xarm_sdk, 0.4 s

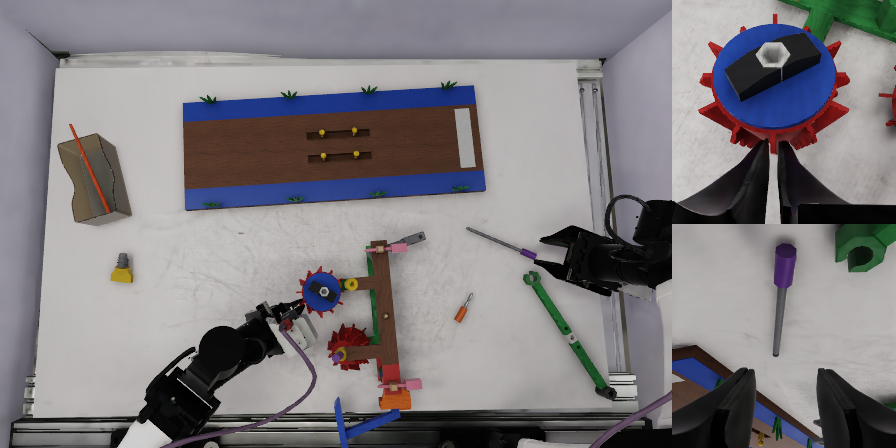R 357 -392 89, 9 14 -99, -95 31 -4, 36. L 267 50 107, 49 -73 -47, -86 -50 -11, 3. Camera 310 -6 841, 13 -1 -99, 0 -100 1
right.set_servo_cartesian([356.5, -391.6, 88.9, -177.5, 9.3, -107.9])
right.set_gripper_position(351)
left.set_servo_cartesian([267.3, 50.1, 106.7, -167.0, -61.0, -71.2])
left.set_gripper_position(27)

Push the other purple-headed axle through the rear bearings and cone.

right.set_servo_cartesian([361.3, -392.0, 74.8, -179.5, 10.0, -110.7])
right.set_gripper_position(347)
left.set_servo_cartesian([267.3, 50.1, 106.7, -167.0, -61.0, -71.3])
left.set_gripper_position(0)
